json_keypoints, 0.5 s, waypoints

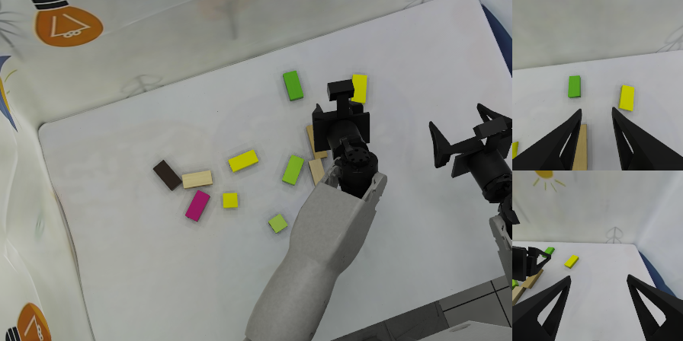R 442 -248 145, 93 -1 -37, 0 -100 1, 89. L 559 -63 69, 74 -14 -66, -19 -98 0, 47. Camera 295 185 1251, 17 -6 -98, -35 -94 0
{"right": {"points": [330.2, -247.1, 189.7, 441.7, -193.3, 144.4, 441.4, -302.5, 145.7]}, "left": {"points": [470.4, -46.3, 149.0, 552.3, -96.1, 69.4, 565.0, -30.4, 69.5]}}

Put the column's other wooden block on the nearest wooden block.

{"right": {"points": [330.3, -247.1, 189.8, 441.8, -193.4, 144.6, 441.5, -302.4, 145.8]}, "left": {"points": [440.9, -15.1, 125.2, 530.0, -53.9, 47.4, 534.8, 12.6, 48.3]}}
